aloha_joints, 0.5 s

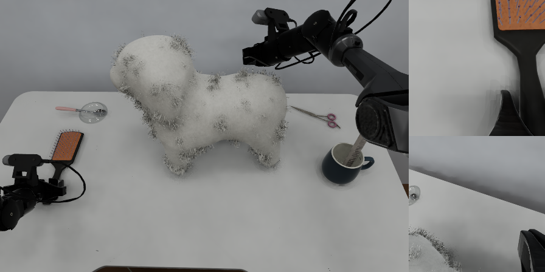R joints 10 151 -138 42 47 -32, 627 -89 230, 50 58 -64, 46 -80 -38, 0. L joints 26 145 -44 23 -54 5, 371 433 18, 66 1 -76, 0 -100 -1, 45. Camera -2 4 708, 62 2 -79, 2 -100 -1
[0.462, 2.533, -0.760, 0.409, -0.936, 0.093, 0.45, 0.172, 2.627, -2.403, 0.736, 0.813, -0.565, 0.00]

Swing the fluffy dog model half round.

[0.442, 2.291, -0.619, 0.456, -0.805, 0.005, 0.39, 0.172, 2.628, -2.404, 0.736, 0.813, -0.565, 0.00]
